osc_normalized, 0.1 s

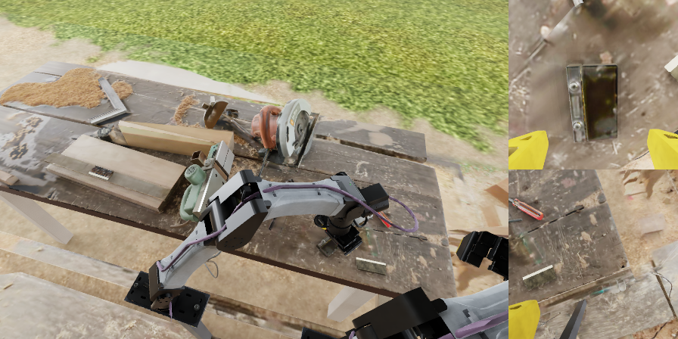R 203 -435 266, 47 -13 -87, -28 -96 -1, 94. L 278 -165 71, 14 -12 -98, -63 -77 0, 68. Camera -107 -44 777, 60 19 -78, 30 -95 0

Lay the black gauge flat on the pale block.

[0.000, 0.000, 0.000, 0.000, 0.000, 0.000, -1.00, 0.000, 0.003, -0.037, -0.003, -0.003, -0.003, -0.45]
